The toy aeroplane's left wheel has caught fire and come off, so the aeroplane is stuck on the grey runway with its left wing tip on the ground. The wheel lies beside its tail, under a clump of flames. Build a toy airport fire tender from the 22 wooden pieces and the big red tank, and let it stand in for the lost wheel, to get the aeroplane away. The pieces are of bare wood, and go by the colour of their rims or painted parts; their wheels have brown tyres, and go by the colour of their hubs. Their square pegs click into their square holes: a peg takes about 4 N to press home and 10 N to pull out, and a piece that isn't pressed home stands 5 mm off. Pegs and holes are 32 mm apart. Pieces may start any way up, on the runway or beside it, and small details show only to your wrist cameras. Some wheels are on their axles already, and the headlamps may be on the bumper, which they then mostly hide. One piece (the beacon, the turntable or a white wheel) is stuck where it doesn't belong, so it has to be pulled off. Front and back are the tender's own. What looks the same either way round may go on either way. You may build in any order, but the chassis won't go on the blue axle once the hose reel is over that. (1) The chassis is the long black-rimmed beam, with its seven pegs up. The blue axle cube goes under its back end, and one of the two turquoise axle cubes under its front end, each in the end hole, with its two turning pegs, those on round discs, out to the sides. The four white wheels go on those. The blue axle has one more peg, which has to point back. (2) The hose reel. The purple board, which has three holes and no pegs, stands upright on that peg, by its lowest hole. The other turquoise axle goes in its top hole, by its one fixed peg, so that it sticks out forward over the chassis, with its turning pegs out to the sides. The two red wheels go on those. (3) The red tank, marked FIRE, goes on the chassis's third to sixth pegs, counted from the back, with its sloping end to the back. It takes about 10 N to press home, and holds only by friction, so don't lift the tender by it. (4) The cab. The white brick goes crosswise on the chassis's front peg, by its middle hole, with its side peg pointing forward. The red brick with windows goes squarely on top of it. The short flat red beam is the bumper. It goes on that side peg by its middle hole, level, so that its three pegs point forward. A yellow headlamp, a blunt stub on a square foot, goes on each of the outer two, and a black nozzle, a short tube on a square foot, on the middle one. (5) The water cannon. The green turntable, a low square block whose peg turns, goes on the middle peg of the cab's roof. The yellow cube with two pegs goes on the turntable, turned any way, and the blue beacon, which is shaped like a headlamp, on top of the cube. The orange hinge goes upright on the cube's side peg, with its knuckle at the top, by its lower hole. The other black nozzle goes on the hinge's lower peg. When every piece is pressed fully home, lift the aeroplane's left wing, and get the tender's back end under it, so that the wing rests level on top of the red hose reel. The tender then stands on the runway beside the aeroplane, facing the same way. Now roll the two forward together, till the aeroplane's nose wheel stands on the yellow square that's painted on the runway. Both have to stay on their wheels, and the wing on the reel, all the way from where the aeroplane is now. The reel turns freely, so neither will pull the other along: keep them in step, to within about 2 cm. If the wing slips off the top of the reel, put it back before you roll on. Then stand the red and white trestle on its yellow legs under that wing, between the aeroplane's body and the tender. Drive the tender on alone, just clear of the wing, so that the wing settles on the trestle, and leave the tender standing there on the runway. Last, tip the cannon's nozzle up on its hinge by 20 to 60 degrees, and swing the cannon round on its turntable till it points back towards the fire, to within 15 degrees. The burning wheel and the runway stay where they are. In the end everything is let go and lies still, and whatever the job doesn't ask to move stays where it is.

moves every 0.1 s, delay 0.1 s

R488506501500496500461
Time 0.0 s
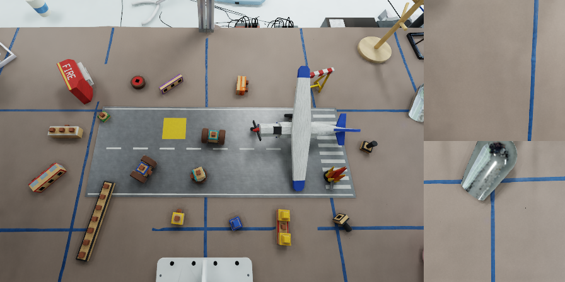C569 R701623307496600500600504499087 L276626296499598478600500498088

R476512502500491500461
R454523503501481499461
R435532504501472498490
R420540505501463498476
R411545506501457498492
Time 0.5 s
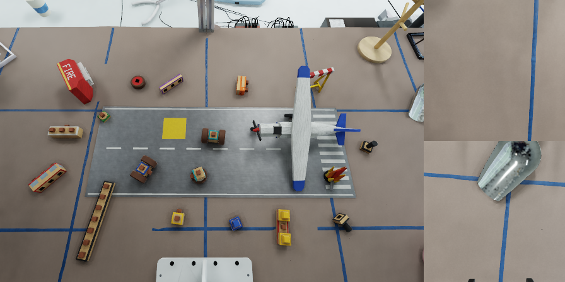C569 R690629308497600500599503515049 L276626296499598478600500498088

R405547506501453498500
R403549506501451498500
R401549506501451498500
R400549507501451498500
R406545506500455498500
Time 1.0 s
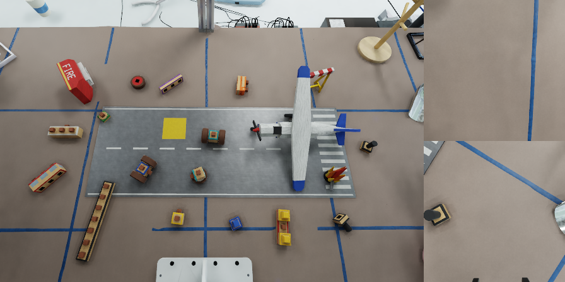C569 R662644310500600500580501561048 L276626296499598478600500498088

R413542506500460499500
R429534504500469499500
R444528503500477499500
R463518502500485500500
R477511501500491500500
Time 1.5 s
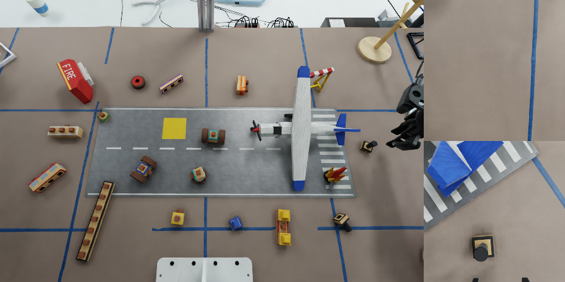C569 R639655312501600500554500584048 L276626296499598478600500498088

R488506501500495500500
R494503500
R497502500
R498501500
hold
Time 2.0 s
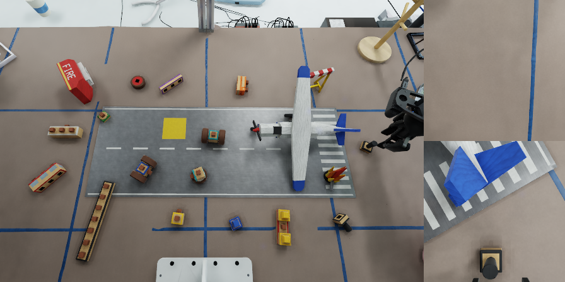C569 R636656312501600500550500586048 L276626296499598478600500498088

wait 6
R497509499
R493518497
R491528497
R491534497500501500500
R493534497
R496531498
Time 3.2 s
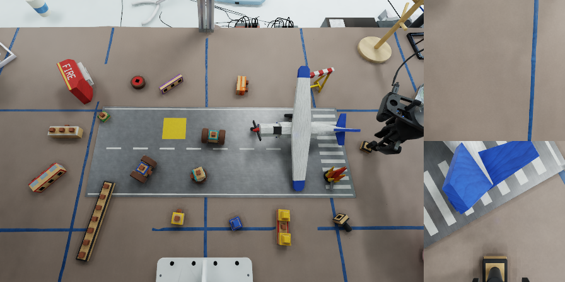C569 R634663311501600500550500586048 L276626296499598478600500498088

R498522499
R499515499
R500508500
R500504500
R500502500500500500460
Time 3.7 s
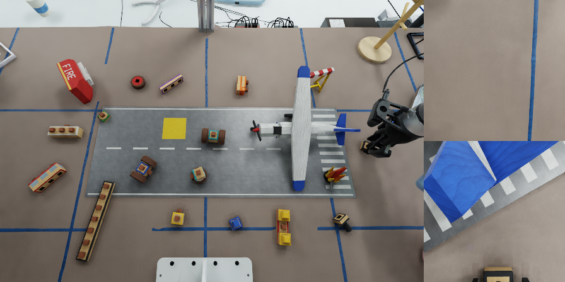C569 R634668311501600500551500586048 L276626296499598478600500498088

R500501500500500500460
R500501500500500500460
hold
R500500500500500500467
R500500500500500500469
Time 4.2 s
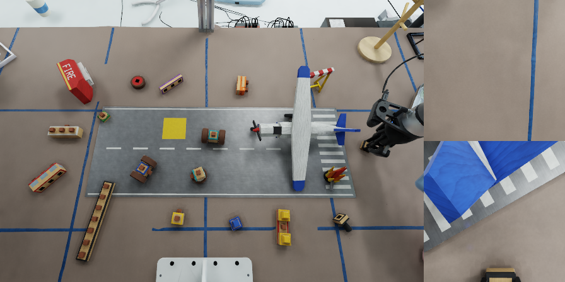C569 R634669311501600500551500586031 L276626296499598478600500498088

R500500500500500500469
R500500500500501500469
hold
hold
hold
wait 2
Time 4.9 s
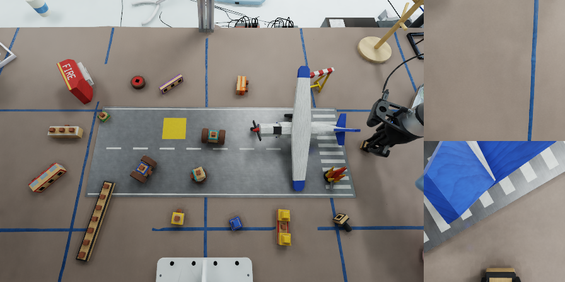C569 R634669311501600500551500586031 L276626296499598478600500498088

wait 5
R498485498500499500490
R496470496500497500490
R483448486501490501490
R472432477502483502490
R457424464504472503490
R445421454506462503490
R434427445508452503490
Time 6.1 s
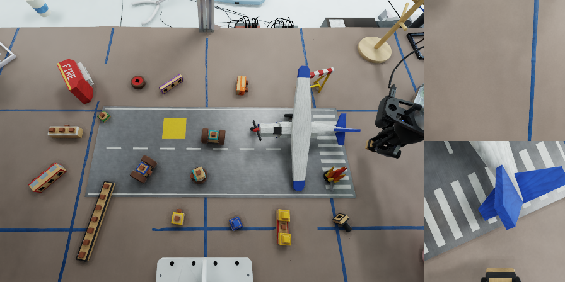C569 R625652305499600502536498593031 L276626296499598478600500498088

R426433438510444503490
R419444433512438502490
R414454430514433502490
R410467427516430501490
R408477426518427500490
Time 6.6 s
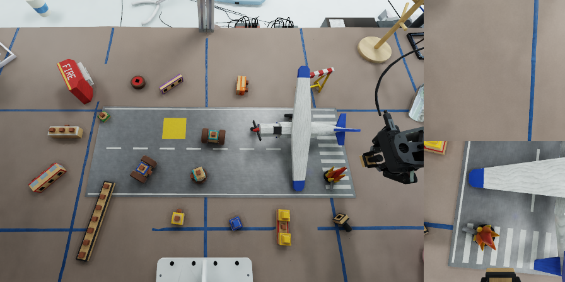C569 R602635286493599511475487596031 L276626296499598478600500498088

R407492425519427498490
R407504425520428497490
R409520426521432495490
R412534428521436495490
R422545435518446495490
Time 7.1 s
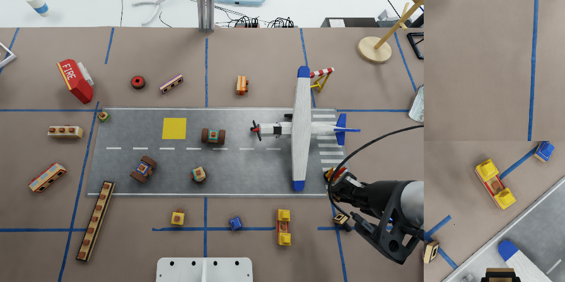C569 R574636264483596522417474549031 L276626296499598478600500498088

R430553442516455495490
R447551455512467496490
R460545466509476497490
R475532478506485498490
R485520487503492499490
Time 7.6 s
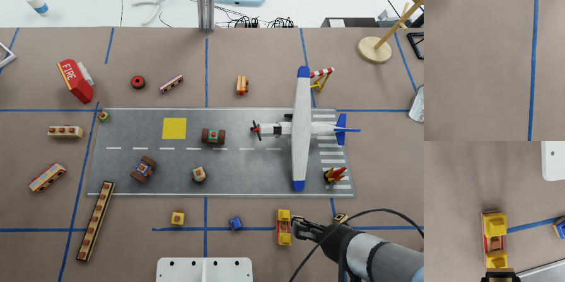C569 R556651249477593528404474509031 L276626296499598478600500498088

R492511493502496499490
R496505497
R498502499
hold
hold
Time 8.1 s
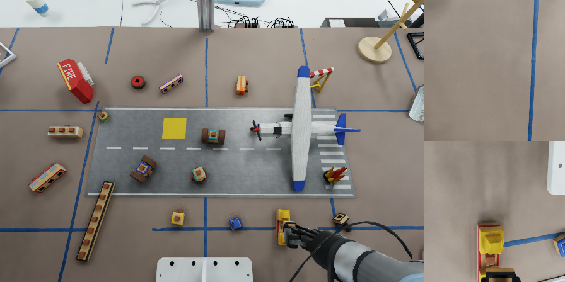C569 R554653248477593528403474505031 L276626296499598478600500498088

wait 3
R503505500
R505509500
R505513500
R505515500
R504516500
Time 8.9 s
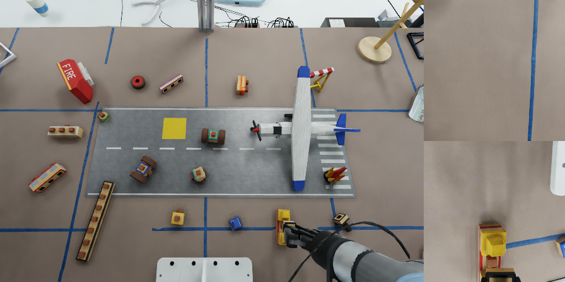C569 R555655248477593528403475505031 L276626296499598478600500498088

R503517500
R502515500
R500512500
R500508498
R499505496
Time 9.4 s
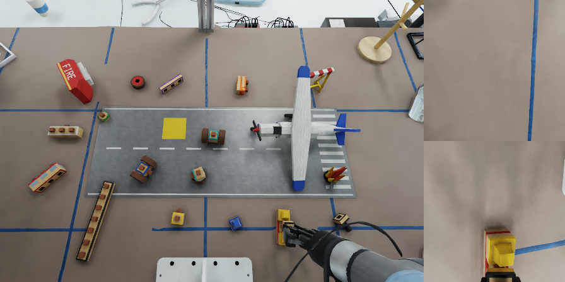C569 R556660248477593528403475505031 L276626296499598478600500498088

R499503495
R499501494
R499501496494499501490
R500502498488498501490
R500502500483498502490
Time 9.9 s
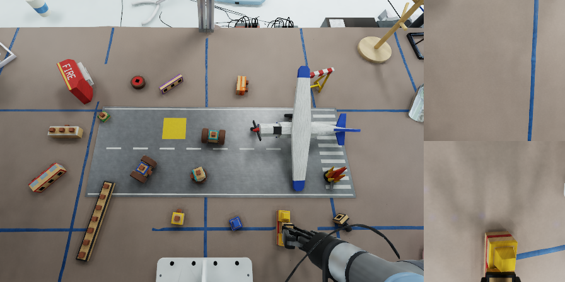C569 R556661246477594526403475505031 L276626296499598478600500498088

R500502502480497502490
R500501502480497502490
R499501502481498502490
R499501502487498501490
R500502502491499501490
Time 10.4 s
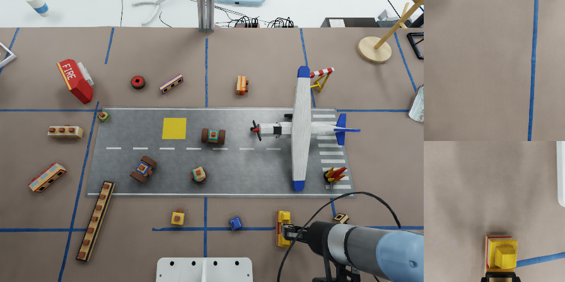C569 R556662246475597507404474508031 L276626296499598478600500498088

R500502502495500501490
R500503502
R498502502
R496501502
R495501501
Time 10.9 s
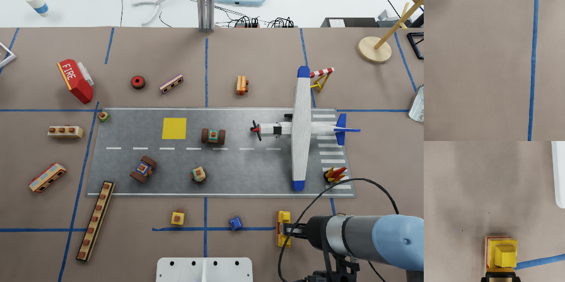C569 R555662247474597502404474508031 L276626296499598478600500498088

R495500501
R496501501500500494490
R497501501499500488490
R497500501499500483490
R497499501499500480490
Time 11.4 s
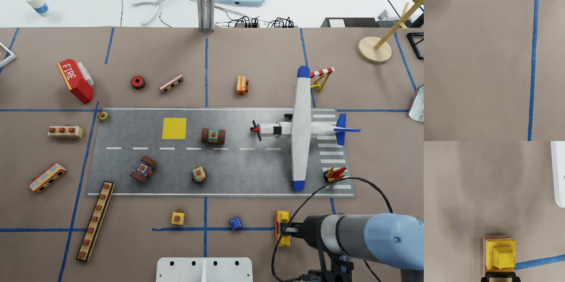C569 R554663247480598502402480509031 L276626296499598478600500498088

R498500500499500480490
R499501500499500482490
R499501500499500487490
R499501500499500491490
R500500500499500495490
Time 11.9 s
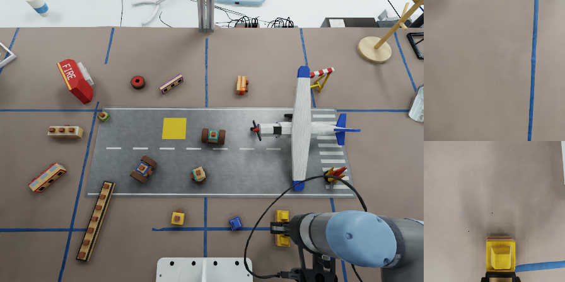C569 R554663247498600501400498509031 L276626296499598478600500498088

hold
hold
hold
hold
hold
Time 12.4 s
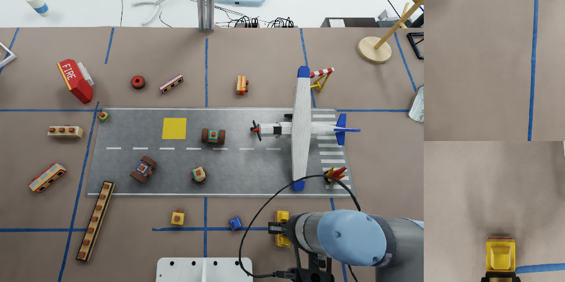C569 R554663247501600500400501509031 L276626296499598478600500498088

R500501500
R500503500
R499505500
R499506500
R500506500
R500506500
R500505499
